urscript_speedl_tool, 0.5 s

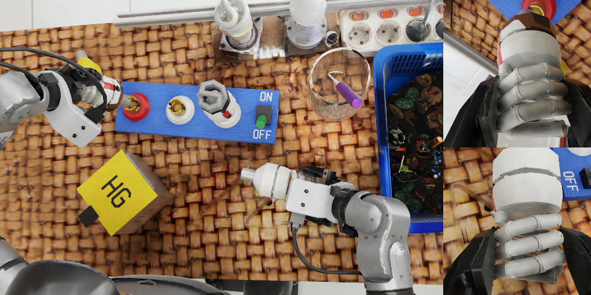R -14 781 52, -63 71 30, 26 -17 95, 52. L -352 681 214, 13 93 34, -81 30 -50, 49. Camera 853, -18 97 15, 98 18 0

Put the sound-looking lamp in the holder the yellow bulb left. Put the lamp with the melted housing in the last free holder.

speedl(in_tool([0.000, 0.000, 0.000, 0.00, 0.00, 0.00]), a=5) # right
rq_move(129) # right
speedl(in_tool([0.015, -0.020, -0.002, -0.19, -0.14, 0.44]), a=5) # left
rq_move(131) # left
